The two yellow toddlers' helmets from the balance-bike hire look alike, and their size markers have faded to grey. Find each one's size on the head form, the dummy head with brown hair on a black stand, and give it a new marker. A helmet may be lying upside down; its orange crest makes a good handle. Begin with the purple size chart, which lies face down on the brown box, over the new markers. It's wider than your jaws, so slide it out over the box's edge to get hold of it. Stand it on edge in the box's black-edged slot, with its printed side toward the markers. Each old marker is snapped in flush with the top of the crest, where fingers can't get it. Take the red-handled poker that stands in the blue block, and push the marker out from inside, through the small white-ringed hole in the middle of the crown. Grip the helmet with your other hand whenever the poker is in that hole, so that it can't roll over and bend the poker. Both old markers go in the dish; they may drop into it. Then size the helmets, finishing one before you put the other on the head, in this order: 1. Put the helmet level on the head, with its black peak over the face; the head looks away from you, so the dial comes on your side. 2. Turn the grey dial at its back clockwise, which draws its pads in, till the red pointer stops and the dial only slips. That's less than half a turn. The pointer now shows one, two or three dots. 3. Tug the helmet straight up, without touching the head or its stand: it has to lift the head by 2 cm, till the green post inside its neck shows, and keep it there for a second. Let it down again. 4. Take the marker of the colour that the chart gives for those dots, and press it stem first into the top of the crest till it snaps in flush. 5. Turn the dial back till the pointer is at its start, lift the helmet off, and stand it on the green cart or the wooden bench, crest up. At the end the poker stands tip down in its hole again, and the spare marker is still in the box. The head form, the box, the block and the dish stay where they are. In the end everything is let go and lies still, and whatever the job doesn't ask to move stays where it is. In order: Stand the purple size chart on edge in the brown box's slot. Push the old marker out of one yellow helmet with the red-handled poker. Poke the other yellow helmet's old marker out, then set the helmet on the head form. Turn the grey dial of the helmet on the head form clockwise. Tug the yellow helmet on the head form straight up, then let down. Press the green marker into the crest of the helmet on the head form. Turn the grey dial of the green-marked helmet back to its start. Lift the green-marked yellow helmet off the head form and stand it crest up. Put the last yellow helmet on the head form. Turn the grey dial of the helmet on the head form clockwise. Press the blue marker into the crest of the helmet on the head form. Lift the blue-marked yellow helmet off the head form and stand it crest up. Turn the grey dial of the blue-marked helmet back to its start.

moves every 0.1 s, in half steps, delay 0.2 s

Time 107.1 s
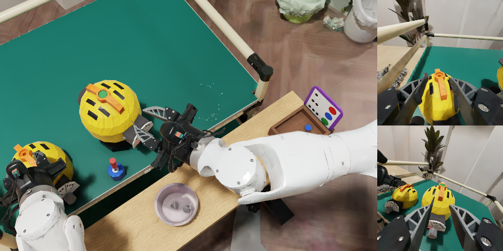C564 R470685346423530556552478583040e598673321 L406709328452552571581495559044e455692208

R462496531488506509500
R480498513495502504500
R492500505
hold
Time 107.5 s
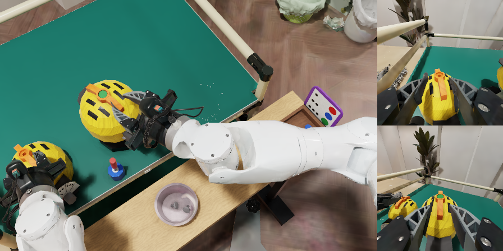C564 R460684354423530557558494581040e588676321 L406709328452552571581495559044e455692208

hold
hold
hold
hold
hold
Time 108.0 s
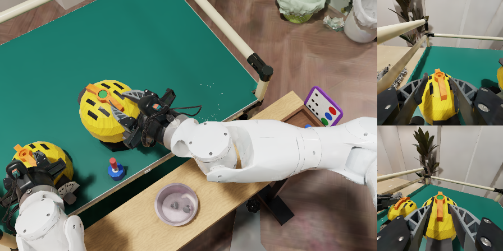C564 R459684354423530557558494581040e587676321 L406709328452552571581495559044e455692208

hold
R485512512 L493516512
R471522524 L484532526
R469526528498502499500 L481536531497500501500
R472520527 L482530529
R474516524 L483522527
R476514523 L485520524
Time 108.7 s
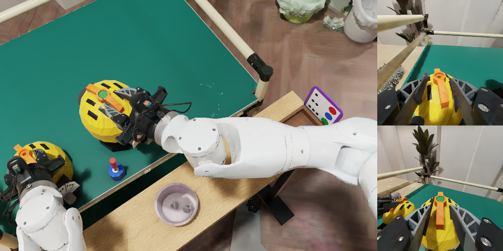C564 R454687358423530557558495581040e583676321 L403715333452552570581496559044e454692212

R487508513500502500460 L491510515500500500460
R497502505500502500460 L497504505500500500460
R501500503500500500473 L499500502500500500470
R501500503500500500472 L500500500500500500470
